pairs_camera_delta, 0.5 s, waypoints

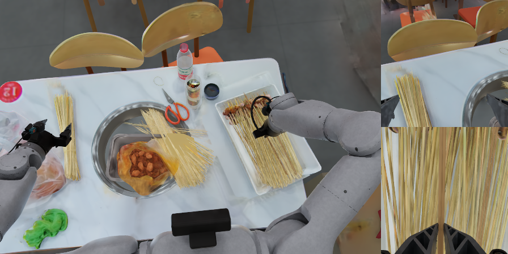R 278 26 1245, -3 28 96, 92 -38 13, 4. L -440 -7 1133, 13 -55 82, 99 15 -5, 83. Camera 1285, -1 -35 -94

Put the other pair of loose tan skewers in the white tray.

R: position x=+34 y=+0 z=+23 rotation rx=+1.8 ry=-0.1 rz=+1.8 grip=-4 | L: position x=+0 y=+0 z=+0
